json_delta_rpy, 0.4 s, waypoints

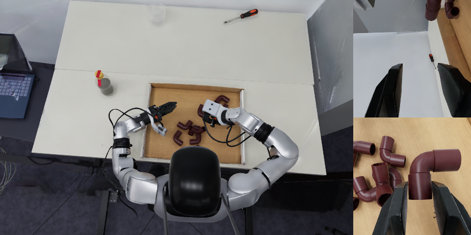R 293 -62 86, 23 58 -78, 94 -34 2, 22. L 321 67 115, 49 -87 -1, 9 6 -99, 37. Camera -24 53 1003, 32 0 -95, 5 -100 2

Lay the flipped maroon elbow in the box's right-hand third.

{"right": {"position": {"x": -12.8, "y": -73.7, "z": -58.4}, "rotation": {"roll": -4.8, "pitch": 3.6, "yaw": 1.0}, "grip": 0.13}, "left": {"position": {"x": 7.7, "y": 41.8, "z": 4.4}, "rotation": {"roll": 1.1, "pitch": -2.4, "yaw": 6.9}}}
